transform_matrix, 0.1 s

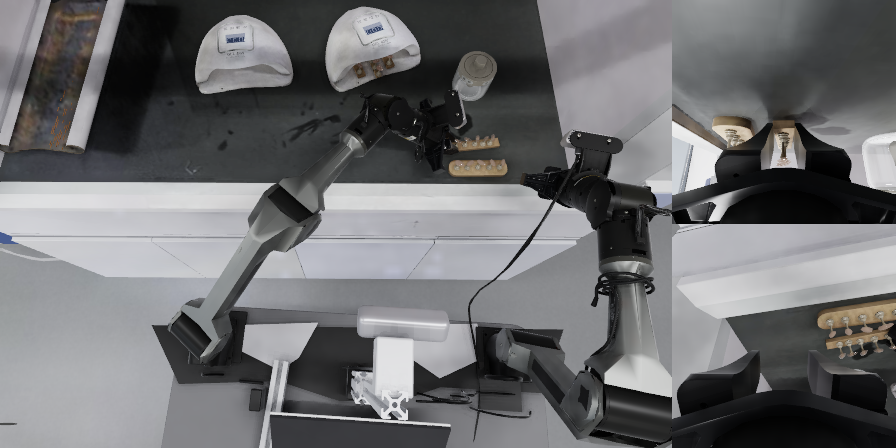R 292 -342 128, 52 -8 -85, 16 99 0, 39. L 421 -182 18, 10 -71 -70, 99 15 0, 19. Camera -44 40 852, 31 2 -95, 5 -100 0
right matrix: -0.837 0.157 0.524 0.292 0.135 0.988 -0.081 -0.342 -0.530 0.003 -0.848 0.128; gripper: 0.039
left matrix: -0.102 0.989 0.103 0.421 0.693 0.146 -0.706 -0.182 -0.714 -0.001 -0.701 0.018; gripper: 0.019

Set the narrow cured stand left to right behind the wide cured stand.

right matrix: -0.837 0.157 0.524 0.293 0.135 0.988 -0.081 -0.342 -0.530 0.003 -0.848 0.128
left matrix: -0.102 0.989 0.108 0.422 0.688 0.149 -0.710 -0.182 -0.718 0.001 -0.696 0.020; gripper: 0.007
